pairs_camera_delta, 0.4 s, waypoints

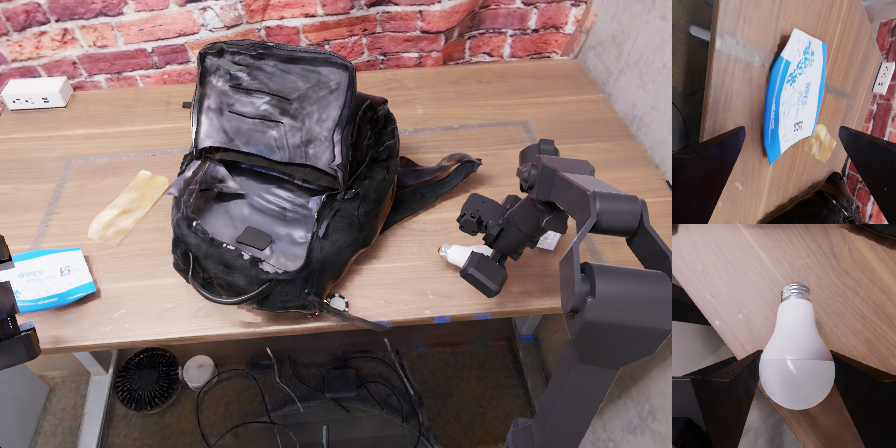R 239 65 838, -28 48 83, 55 -63 55, 54. L -493 111 778, -20 2 98, -29 -96 -4, 86. Camera 739, -2 -65 -76

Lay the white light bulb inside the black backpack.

R: position x=-119 y=-70 z=-24 rotation rx=+7.8 ry=+7.6 rz=+6.4 grip=-5 | L: rotation rx=+0.1 ry=+0.0 rz=+0.0
